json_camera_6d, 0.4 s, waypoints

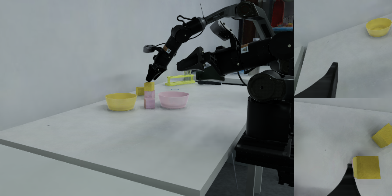R 19 -87 1187, -51 77 38, 38 -20 90, 58. L 115 -72 710, -82 17 55, 57 14 81, 100. Camera 245, 0 -98 -20
{"right": {"position": [0.019, -0.087, 1.187], "rotation": [-0.775, -0.602, 0.191, 0.378, -0.200, 0.904], "gripper": 0.058}, "left": {"position": [0.115, -0.072, 0.710], "rotation": [-0.059, -0.975, 0.215, 0.571, 0.144, 0.808], "gripper": 0.100}}

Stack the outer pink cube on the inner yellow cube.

{"right": {"position": [0.025, -0.114, 1.123], "rotation": [-0.837, -0.540, 0.088, 0.232, -0.205, 0.951], "gripper": 0.066}, "left": {"position": [0.115, -0.072, 0.710], "rotation": [-0.060, -0.975, 0.215, 0.571, 0.143, 0.808], "gripper": 0.100}}
